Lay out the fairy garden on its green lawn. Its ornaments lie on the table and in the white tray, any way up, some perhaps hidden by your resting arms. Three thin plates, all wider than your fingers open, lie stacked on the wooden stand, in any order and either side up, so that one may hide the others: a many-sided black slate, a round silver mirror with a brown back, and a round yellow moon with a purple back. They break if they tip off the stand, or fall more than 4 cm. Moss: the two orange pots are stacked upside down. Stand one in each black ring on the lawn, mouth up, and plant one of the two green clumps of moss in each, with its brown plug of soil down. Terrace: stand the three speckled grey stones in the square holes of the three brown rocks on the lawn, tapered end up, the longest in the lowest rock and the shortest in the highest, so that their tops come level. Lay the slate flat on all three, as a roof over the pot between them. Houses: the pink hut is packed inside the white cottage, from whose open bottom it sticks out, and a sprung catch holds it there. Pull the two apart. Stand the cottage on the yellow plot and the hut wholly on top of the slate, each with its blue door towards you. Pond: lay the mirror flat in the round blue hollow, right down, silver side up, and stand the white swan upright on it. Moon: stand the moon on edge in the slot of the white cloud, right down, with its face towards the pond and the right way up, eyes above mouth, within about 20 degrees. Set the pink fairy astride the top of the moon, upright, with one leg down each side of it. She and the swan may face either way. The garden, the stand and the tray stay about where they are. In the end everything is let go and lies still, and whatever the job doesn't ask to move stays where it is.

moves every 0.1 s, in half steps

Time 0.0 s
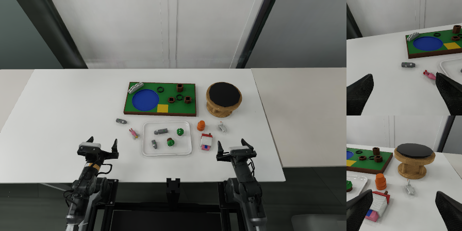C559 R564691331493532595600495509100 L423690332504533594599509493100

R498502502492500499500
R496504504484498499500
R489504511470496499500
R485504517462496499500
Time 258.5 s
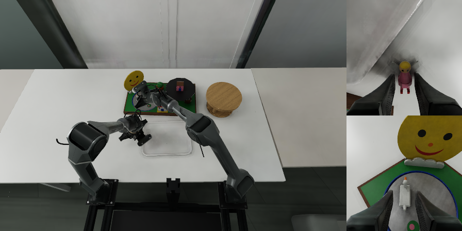C559 R452708405444566550566500575034 L444728357476594526426499433025

L500500502500500500478
L500500500500500500490
L500500500500500500490
L500500500500500500490
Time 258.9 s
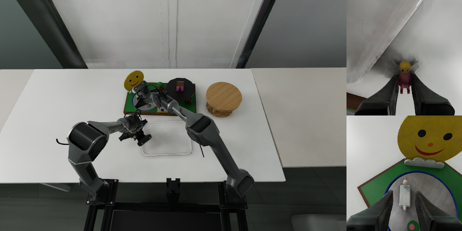C559 R452708405444566550566500575034 L443728357476594526426499433020

R508496499500502500540 L500498500
R516492499498502500540 L500494500
R528484500498504498531 L500486502502500500490
R538480501498506496512 L500476502504500498490
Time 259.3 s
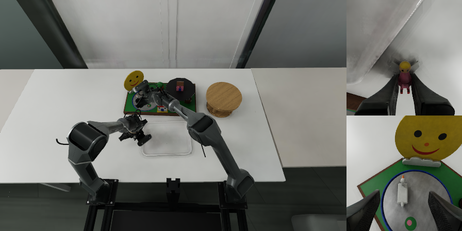C559 R455706405445566551567500574078 L443727357476594526426500433020

R544478500496506496500 L500458504
R548480498496508496500 L500446504502498498490
R552482495495508494500 L501442514497492490490
R552484493494508495500 L504440524496488482490
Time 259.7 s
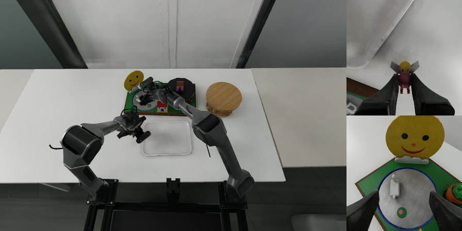C559 R461702405447567552570501571079 L443721358477594526427501432020

R550484494495506494500 L503446538496482472490
R550484494495506494500 L506452548497478464490
R552486495495506494500 L507456554499476460490
R552486495495506494500 L509456555500476458490
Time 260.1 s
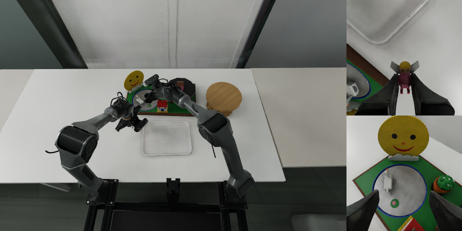C559 R470697405450568553573501568079 L442713367493597523439514422019

R552486493495506494500 L509460555498476458490
R550486494495508494500 L509464557498476458490
R550484494496508496500 L509464557498476458490
R552486493496508496500 L509464557498476456490
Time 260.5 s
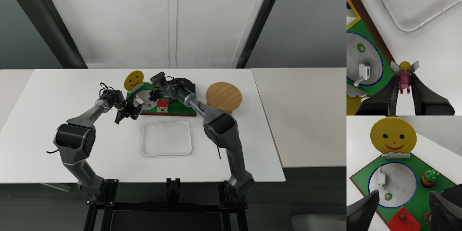C559 R477692405453569555576501565079 L442707376511597523456525414019

R552486493498508496500 L511462557498476456490
R552486493498508496500 L511462559498476456490
R550484494498508496500 L511460559498476456490
R550484496498508496500 L511460559498474456490
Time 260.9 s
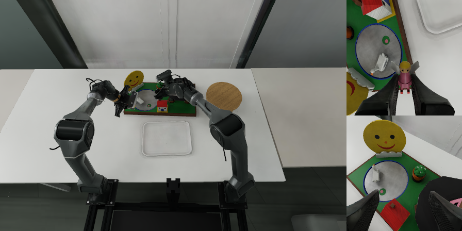C559 R485688404455569557579501561079 L442702386529592525477532408019

R552484495498508496500 L511458559500474456490
R552486493496508496500 L511458559500474456490
R552486493496508496500 L509456561500476456490
R550486494498508496500 L509454561500476456490
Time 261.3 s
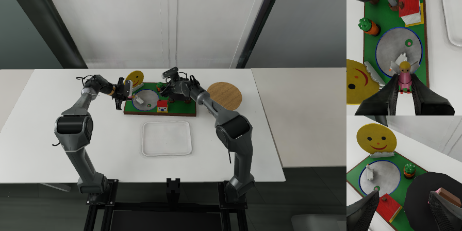C559 R493684404458569559582501557079 L442697396545584531499535406019

R550486494498508496500 L509454561500474454490
R552486493498510496500 L509454561500474454490
R552488493498510496500 L509452561500474454490
R552488493498510496500 L509452561500474454490
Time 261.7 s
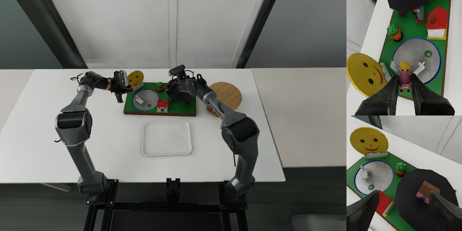C559 R500680404461568561584501553079 L442692404556574537519533407019

R552488493498508496500 L507450562500472454490
R552486493498508496500 L508450564500472454490
R552486493498510496500 L506448564500474454490
R550486494498510498500 L506448564500474454490
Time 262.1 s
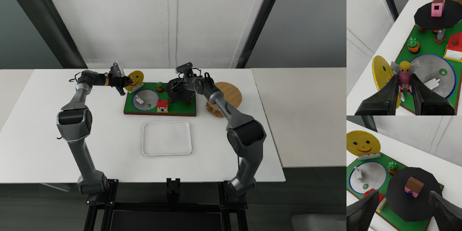C559 R508676404464568564587500549079 L443687414565560546540525412020

R550488494500510498500 L504446564500472454490
R548490494500510498500 L503448562502472456490
R534496495498506496500 L502458548503480468490
R532494495498506496500 L500462542502482472490
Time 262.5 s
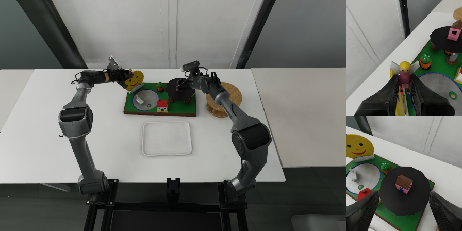C559 R515672403467567567590500544079 L443681424569545556557513419020

R532496495498506496500 L499466540502484474490
R532496495498506498500 L499466538502484474490
R524500494 L499472530502488480490
R520502494498504498500 L500478522503490486490
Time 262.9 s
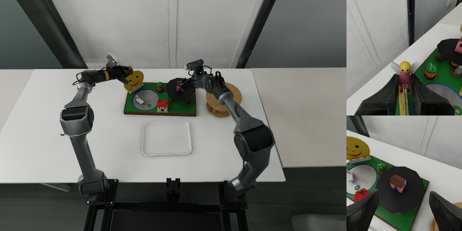C559 R519670404469566568591500542079 L443679428570539561564506423020

R518504494 L502484518501494490490
R520504494498504498500 L501488516501494490490
R520502496498504498500 L503490516501494490490
R518500496498504498500 L503490516501494490490
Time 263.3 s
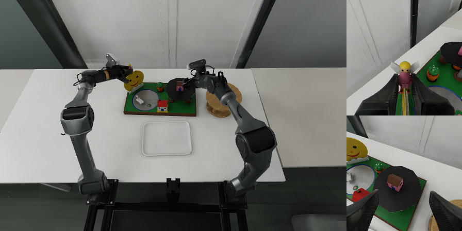C559 R522668403470566569592500540079 L442680430569537563567503425020

R516500497 L505490514501496490490
R512504495 L505488510501498492490
R508508495 L507486507501498494490
R504510496 L507482507504498496490
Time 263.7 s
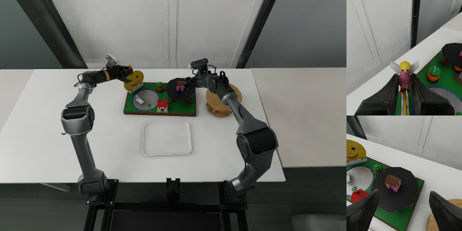C559 R524667403471565570592500539079 L442681431569536563567501426020

R504512496 L507482507504500496490
R504512496 L506482505504500496490
R502510496 L506484503
R500506498 L506490501
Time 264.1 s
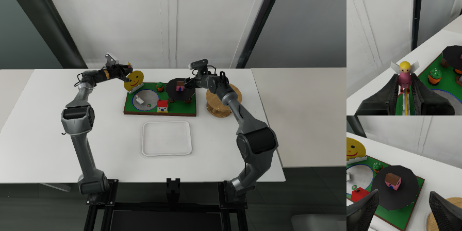C559 R524668403471566569592500539079 L442679432569534564568500427020

L504494500
L502496500
hold
hold
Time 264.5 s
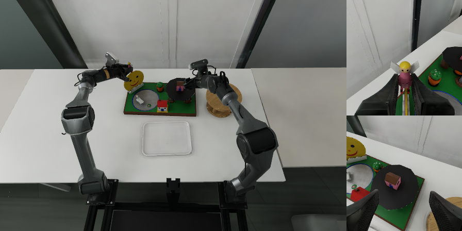C559 R524668403471567569592500539079 L442679432569534564568501427020

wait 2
L502504498
L502508498498500500490
L500508498
L500508498
L500508498
L500508498
L500508498
L500508498
L500506498
L500506498
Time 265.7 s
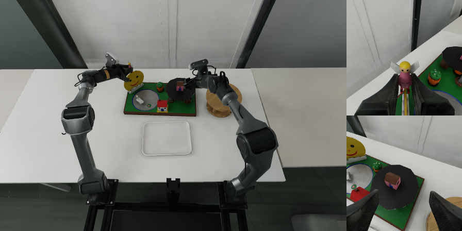C559 R524668403471567569592500539079 L442679432569534564568500427020

hold
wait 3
L500504502
L500510502498500498490
L500516502
